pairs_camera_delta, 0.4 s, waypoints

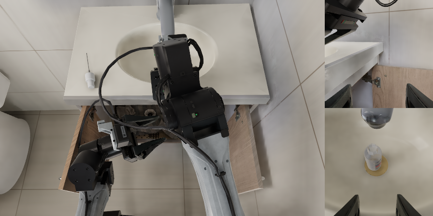R 23 -84 567, -6 -38 92, 99 -10 3, 38. L -14 51 555, 93 -36 -6, 31 87 -39, 56. Camera 981, 0 -41 -91

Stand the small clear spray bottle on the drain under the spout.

R: position x=+0 y=+11 z=-53 rotation rx=+5.4 ry=-1.2 rz=+0.5 grip=+1 | L: position x=-1 y=+0 z=+0 rotation rx=+0.1 ry=-0.5 rz=-0.4 grip=+1
